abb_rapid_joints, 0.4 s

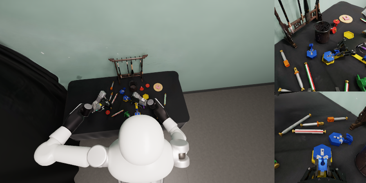R joints 29 16 -41 -70 16 14 32, 514 75 50, 43 81 -39, 89 -46 1, 19. L joints -92 80 113 -107 -70 22 -18, 450 256 151, 50 -50 -71, -71 -70 0, 56. Camera 0 -2 1267, 44 0 -90, -5 -100 -2
T_ROB_R: MoveAbsJ [29.1,15.7,-41.0,-70.1,15.6,13.5,31.6], vmax, fine, tool0;
T_ROB_R: g_MoveTo 18.9;
T_ROB_L: MoveAbsJ [-91.8,80.3,112.6,-106.5,-69.9,21.7,-18.1], vmax, fine, tool0;
T_ROB_L: g_MoveTo 56.0;

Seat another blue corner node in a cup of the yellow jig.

T_ROB_R: MoveAbsJ [28.9,15.3,-40.7,-69.5,16.1,13.2,31.3], vmax, fine, tool0;
T_ROB_R: g_MoveTo 0.0;
T_ROB_L: g_MoveTo 56.1;
